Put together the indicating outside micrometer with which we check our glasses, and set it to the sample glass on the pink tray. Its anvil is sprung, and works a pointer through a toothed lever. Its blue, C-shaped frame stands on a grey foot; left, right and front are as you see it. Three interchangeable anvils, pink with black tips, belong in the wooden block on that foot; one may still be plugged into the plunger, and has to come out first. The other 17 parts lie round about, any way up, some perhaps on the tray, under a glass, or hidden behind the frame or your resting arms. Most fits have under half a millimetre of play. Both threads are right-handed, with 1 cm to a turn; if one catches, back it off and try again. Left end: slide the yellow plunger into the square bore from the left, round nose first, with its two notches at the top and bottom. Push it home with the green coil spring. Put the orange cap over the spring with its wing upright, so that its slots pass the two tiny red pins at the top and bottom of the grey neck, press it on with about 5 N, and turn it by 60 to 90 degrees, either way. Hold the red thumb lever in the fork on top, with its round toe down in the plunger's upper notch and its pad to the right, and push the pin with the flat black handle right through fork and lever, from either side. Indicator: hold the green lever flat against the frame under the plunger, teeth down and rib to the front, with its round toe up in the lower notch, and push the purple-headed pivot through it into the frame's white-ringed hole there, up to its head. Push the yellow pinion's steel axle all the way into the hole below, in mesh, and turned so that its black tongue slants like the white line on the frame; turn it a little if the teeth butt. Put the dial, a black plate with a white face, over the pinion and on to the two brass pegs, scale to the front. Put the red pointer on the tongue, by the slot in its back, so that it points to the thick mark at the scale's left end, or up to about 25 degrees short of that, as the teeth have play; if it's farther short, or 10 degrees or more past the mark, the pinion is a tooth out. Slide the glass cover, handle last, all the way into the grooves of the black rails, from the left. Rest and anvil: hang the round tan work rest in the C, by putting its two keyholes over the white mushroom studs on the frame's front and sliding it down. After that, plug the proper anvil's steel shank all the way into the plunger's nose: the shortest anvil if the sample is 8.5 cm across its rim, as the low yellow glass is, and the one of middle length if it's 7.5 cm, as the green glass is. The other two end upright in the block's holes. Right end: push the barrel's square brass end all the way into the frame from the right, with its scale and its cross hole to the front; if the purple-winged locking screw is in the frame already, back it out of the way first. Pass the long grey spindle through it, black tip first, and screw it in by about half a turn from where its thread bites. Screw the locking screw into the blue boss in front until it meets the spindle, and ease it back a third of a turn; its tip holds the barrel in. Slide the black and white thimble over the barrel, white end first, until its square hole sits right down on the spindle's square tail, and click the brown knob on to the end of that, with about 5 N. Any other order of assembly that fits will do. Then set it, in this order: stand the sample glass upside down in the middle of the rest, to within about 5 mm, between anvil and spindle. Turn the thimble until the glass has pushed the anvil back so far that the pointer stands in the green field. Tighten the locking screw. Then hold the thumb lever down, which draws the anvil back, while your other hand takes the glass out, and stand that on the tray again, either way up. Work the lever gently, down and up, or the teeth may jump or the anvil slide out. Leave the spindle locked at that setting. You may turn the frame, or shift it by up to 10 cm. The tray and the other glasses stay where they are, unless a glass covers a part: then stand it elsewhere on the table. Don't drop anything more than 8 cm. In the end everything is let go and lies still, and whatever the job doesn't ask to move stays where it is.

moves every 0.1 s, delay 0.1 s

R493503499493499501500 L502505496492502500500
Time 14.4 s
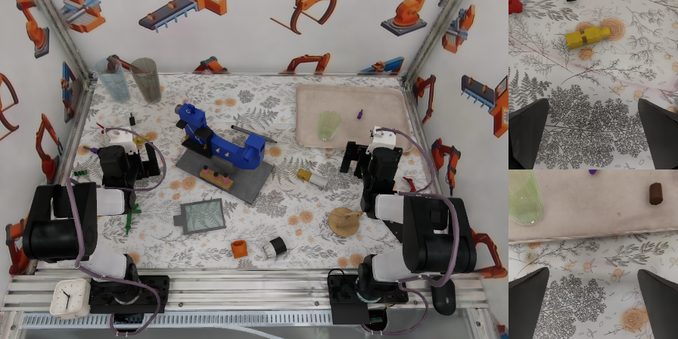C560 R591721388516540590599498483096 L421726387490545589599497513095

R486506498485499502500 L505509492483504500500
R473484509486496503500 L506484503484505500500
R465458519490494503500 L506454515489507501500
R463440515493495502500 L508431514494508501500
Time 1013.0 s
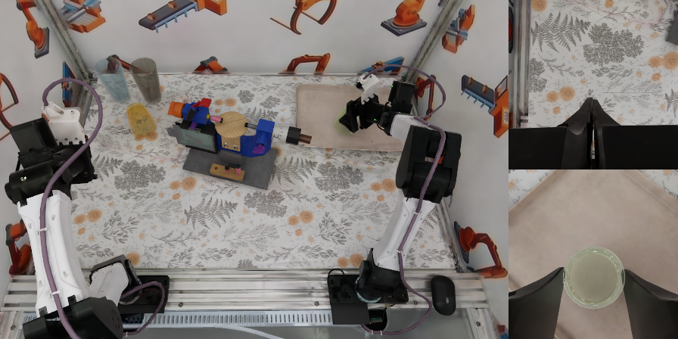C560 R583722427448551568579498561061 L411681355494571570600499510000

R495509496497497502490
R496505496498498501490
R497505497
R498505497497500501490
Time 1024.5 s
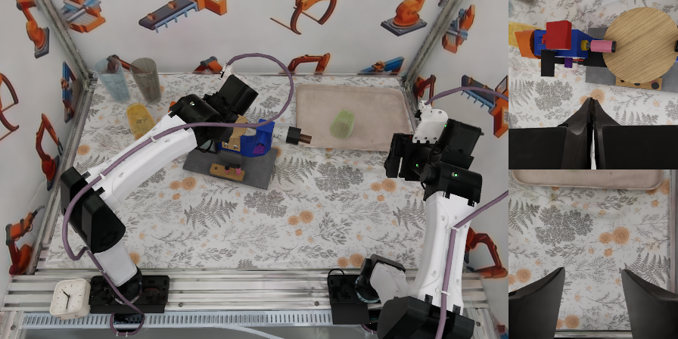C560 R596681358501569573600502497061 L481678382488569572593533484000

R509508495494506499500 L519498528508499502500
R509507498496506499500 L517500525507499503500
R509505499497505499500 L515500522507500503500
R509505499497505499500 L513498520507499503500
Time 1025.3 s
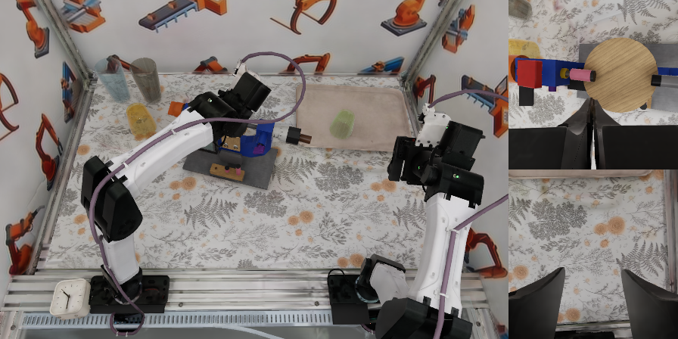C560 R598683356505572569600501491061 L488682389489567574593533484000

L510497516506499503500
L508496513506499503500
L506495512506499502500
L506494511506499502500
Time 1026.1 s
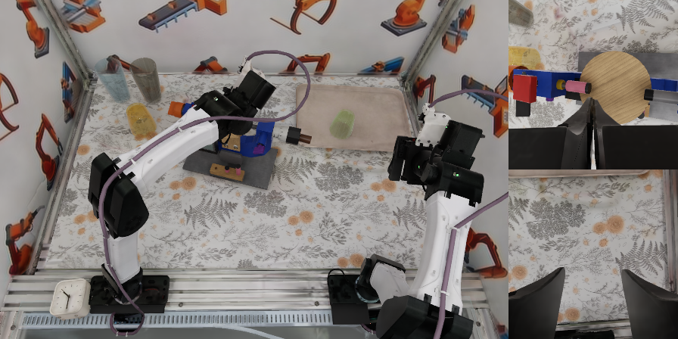C560 R598683356506572569600501491061 L491681393488564576592536485000

L500499503
L500499502
hold
hold
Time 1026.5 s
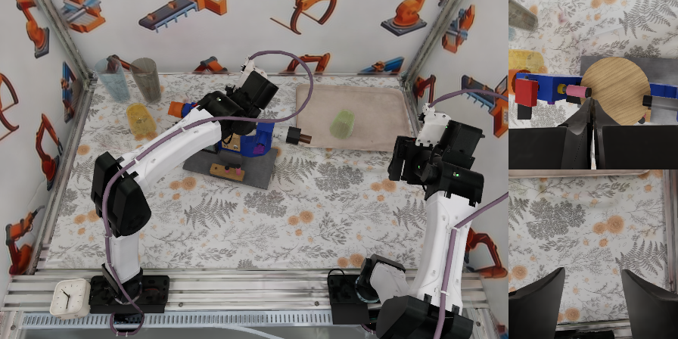C560 R598683356506572569600501491061 L491681393487562577592537486000

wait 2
L501502501500501499500
L502504503
L502508504
L501512504
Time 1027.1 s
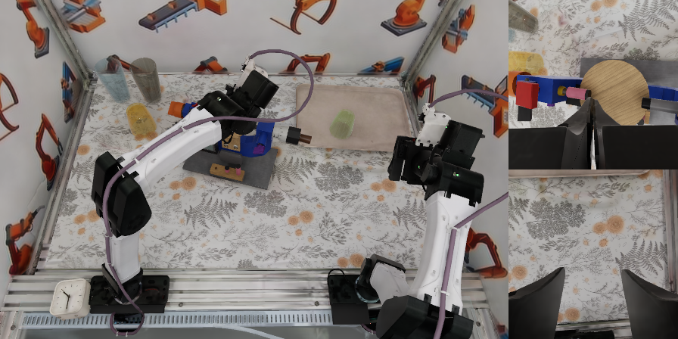C560 R598683356506572569600501491061 L491680394487561578592536487000

L499518504
L497523503
L496522501497500501500
L496518500497500501500
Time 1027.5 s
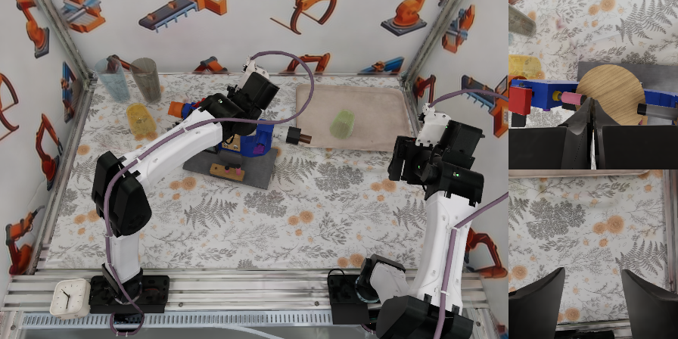C560 R598683356506572569600501491061 L492682395488560579592536487000

L495515500497500501500
L494514500497500501500
L493514499497500501500
L492513499497500501500
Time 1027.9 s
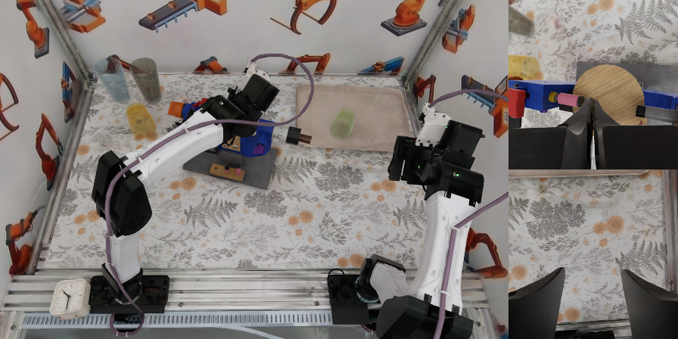C560 R598683356506572569600501491061 L493684395488560579592536487000

L492512500497500501500
L491510500497500501500
L491509500
L491509500497500501500
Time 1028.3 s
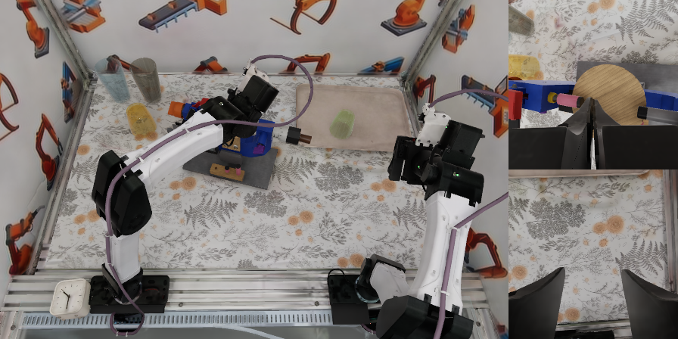C560 R598683356506572569600501491061 L492685396487560579592537486000

L491509499497500500500
L491509499
L490509499
L491508499
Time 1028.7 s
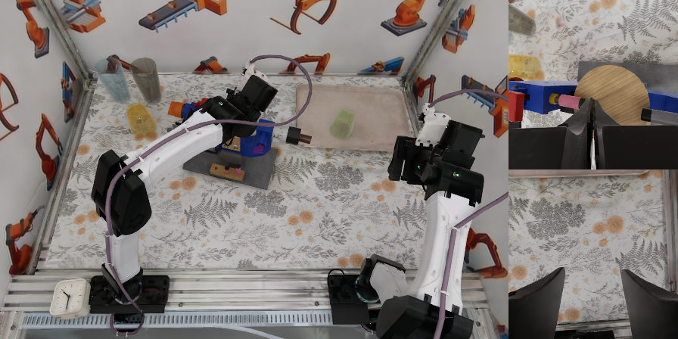C560 R598683356506572569600501491061 L491685396487560579592537487000

L491506498
L491505498
L490505497
L491504497
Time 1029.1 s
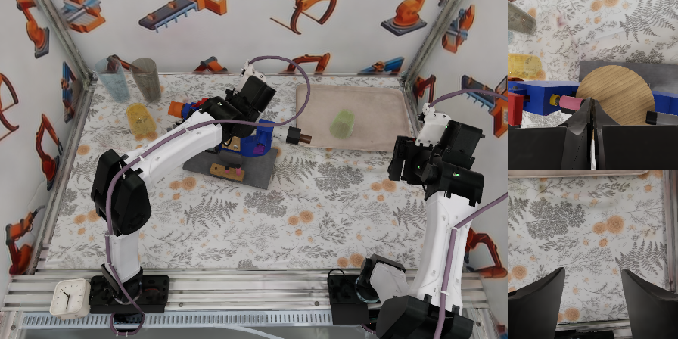C560 R598683356506572569600501491061 L490686397486561578592538487000

L492502497
L494499497
L494499497
L494499497
L494499497
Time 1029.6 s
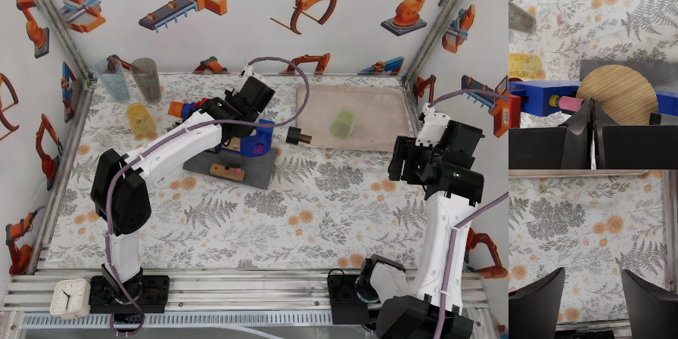C560 R598683356506572569600501491061 L490688397486561578591539486000

L494497497
L496497497
L496497497
L497497498
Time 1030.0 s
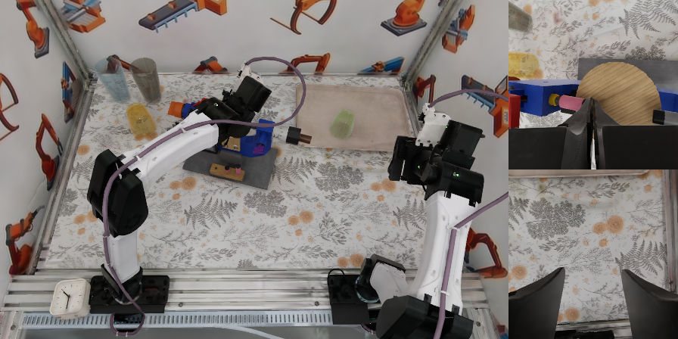C560 R598683356506572569600501491061 L489688396488563577592536485000

L497497499
L497498500
L498499500
L498499500
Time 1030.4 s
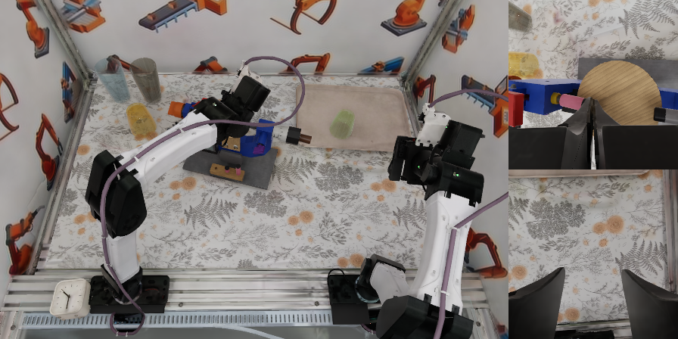C560 R598683356506572569600501491061 L488687396488563577592536485000

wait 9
L498499500
L498499500
L497500500
L497499500
L496500500
L495500501
L495500500
L497501500
L499503499
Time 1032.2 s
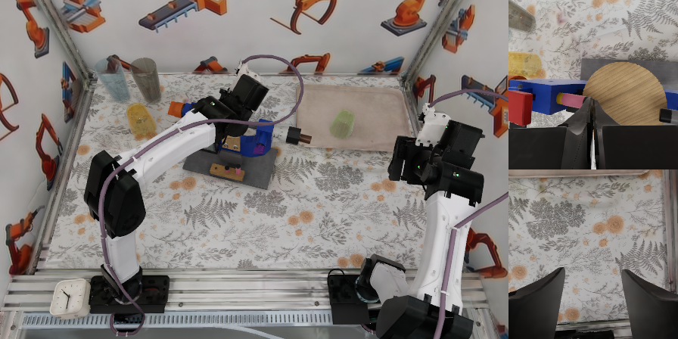C560 R598683356506572569600501491061 L488686396488562577592536486000

L499504499
L499504500
L498504500
L499503500
L499502500
hold
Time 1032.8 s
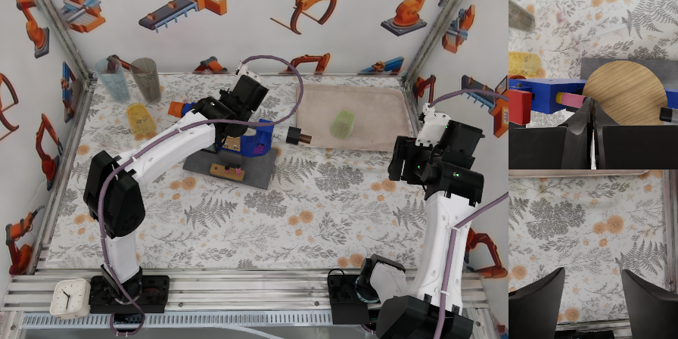C560 R598683356506572569600501491061 L487687396488562577592536485000

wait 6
L500500500
hold
L501499500
hold
L501498500
L502498500
L502497499
L502497499
L502496499
L503496499501500499500
L503495499
L503495499
L504495499
L504495499
L505494496
L505493494500498500500
L506488488
L505484482499498501500
L502479478499498500500
L502474474499499497500
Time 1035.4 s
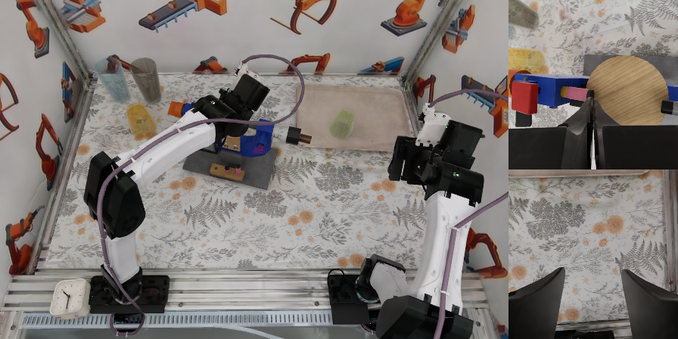C560 R598683356506572569600501491061 L487685394485563576591538486000

L491474472501499492500
L481476472502498489500
L477485474502498488500
L475497477499498489500
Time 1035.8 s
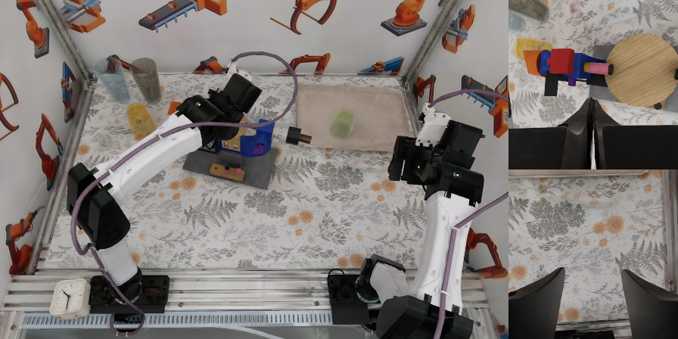C560 R598683356506572569600501491061 L480676386486562577593536488000

L475509482497498490500
L476513483496499490500
L487510487498500490500
L489506488499501488500
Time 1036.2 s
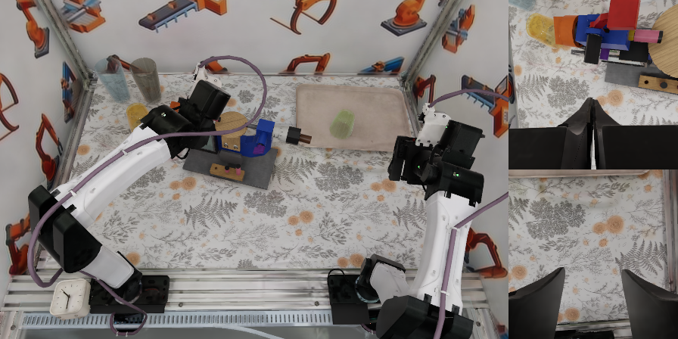C560 R598683356506572569600501491061 L466676379484564575594532493000

L487505488500501488500
L480506486499501488500
L488504491500501489500
L490503491500502489500
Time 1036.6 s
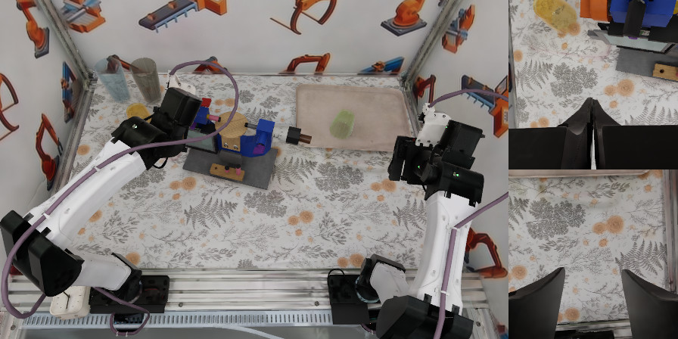C560 R598683356506572569600501491061 L455677374484566574596526498000

L488506491499503489500
L480508488498503490500
L488505491500503490500
L490504491500504490500
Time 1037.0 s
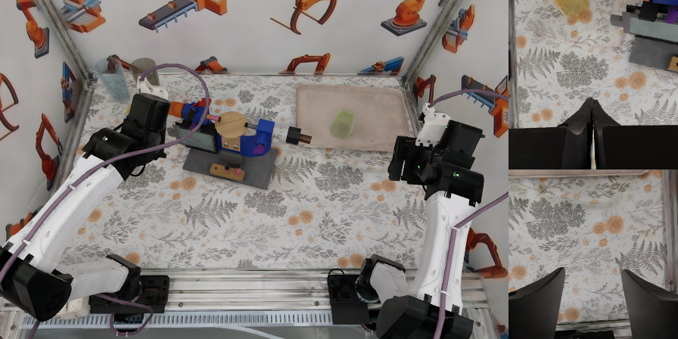C560 R598683356506572569600501491061 L443678369484567573598521503000

L488506490499505490500
L480508489498504490500
L488506492499505491500
L490506491499506491500
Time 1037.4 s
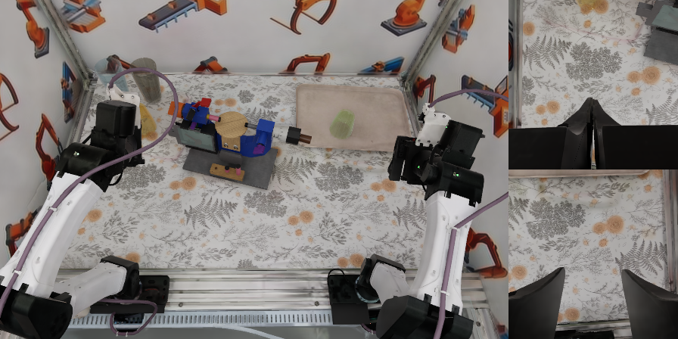C560 R598683356506572569600501491061 L432678364484567572599515508000

L488508490498507491500
L482509488498505491500
L489507491498506491500
L496507493498509491500
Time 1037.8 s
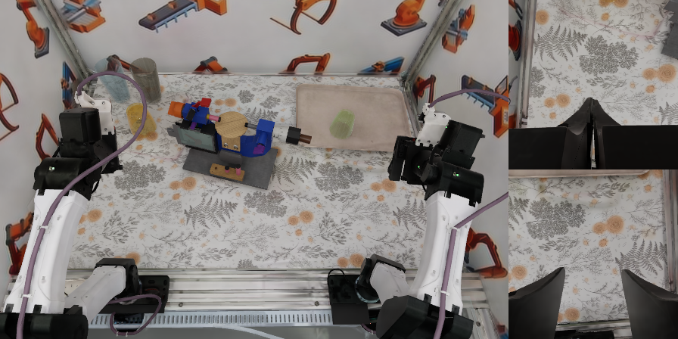C560 R598683356506572569600501491061 L420679359483568571598510514000

L499508495498510491500
L499508495498509492500
L503507496499509492500
L506506499499509493500
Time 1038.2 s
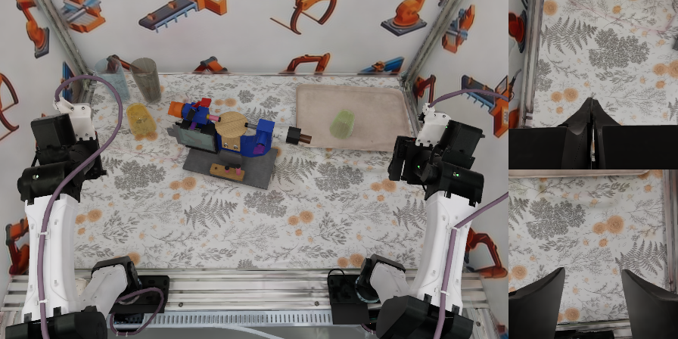C560 R598683356506572569600501491061 L413679356484569570599507515000

L507506500499508493500
L508505501499508493500
L507505502500508493500
L507504502500507493500
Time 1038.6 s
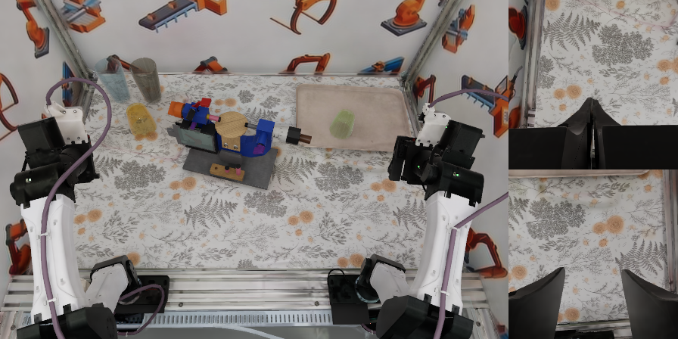C560 R598683356506572569600501491061 L410680354486570570599505515000

L507504503500507493500
L510504504500507493500
L511503505500507494500
L513503506501507494500
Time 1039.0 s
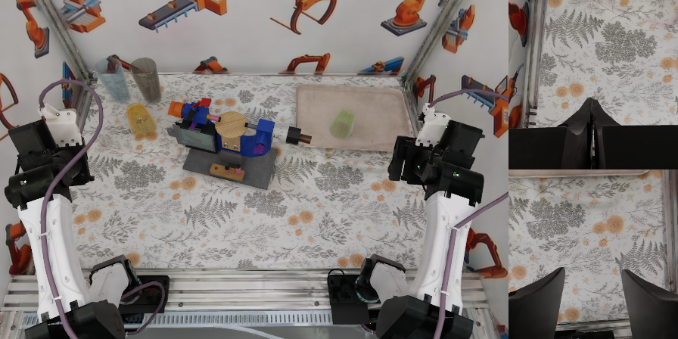C560 R598683356506572569600501491061 L408680353486571569599504515000

L513503507501507494500
L513503507501507494500
L513503507501506494500
L511503506500505495500
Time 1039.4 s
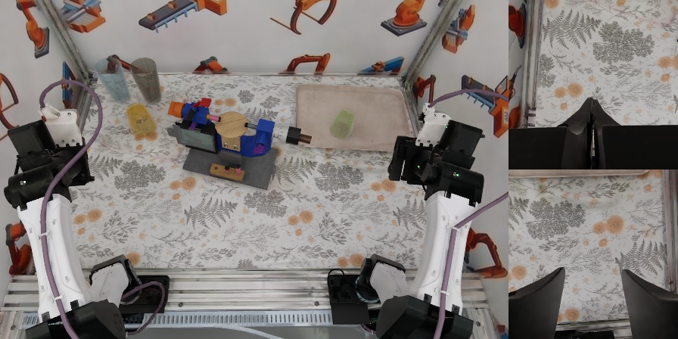C560 R598683356506572569600501491061 L409680353489570570599503513000

L508503505500504496500
L505503504500502497500
L503501502
hold
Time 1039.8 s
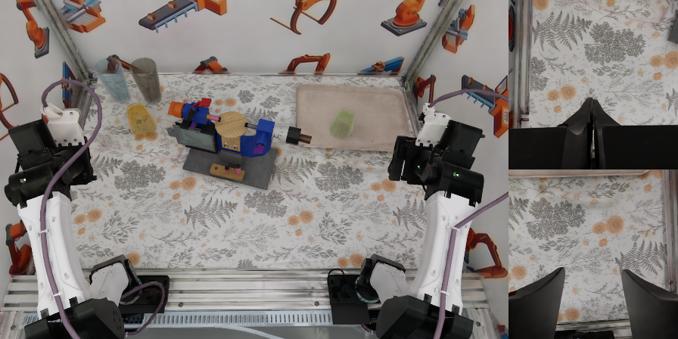C560 R598683356506572569600501491061 L411681354493571570600499510000

hold
hold
hold
hold
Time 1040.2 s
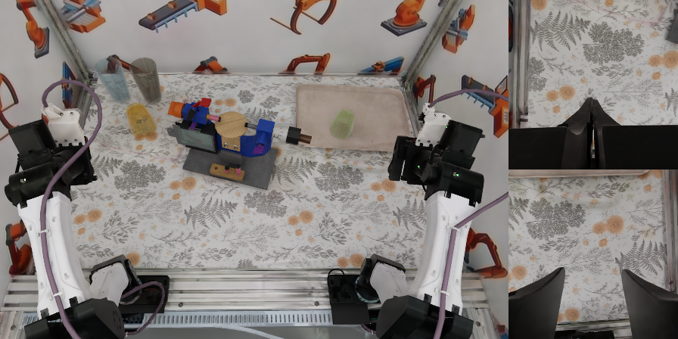C560 R598683356506572569600501491061 L411681354494571570600499510000

hold
hold
hold
hold
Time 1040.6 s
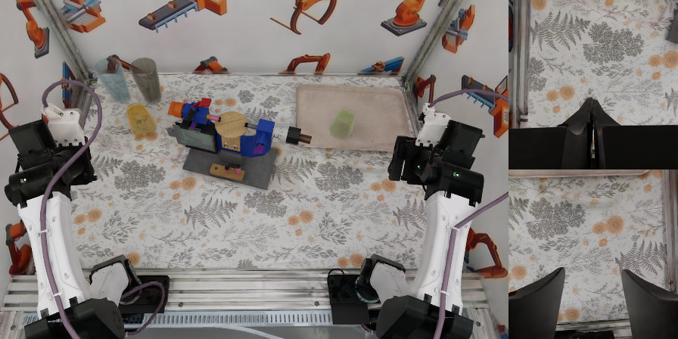C560 R598683356506572569600501491061 L411681354494571570600499509000

hold
hold
hold
hold
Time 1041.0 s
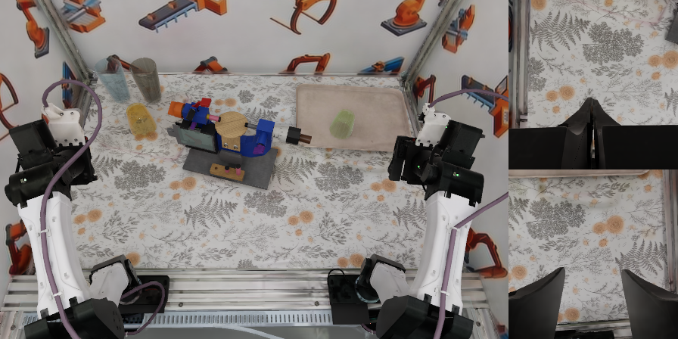C560 R598683356506572569600501491061 L411681354494571570600499509000

done
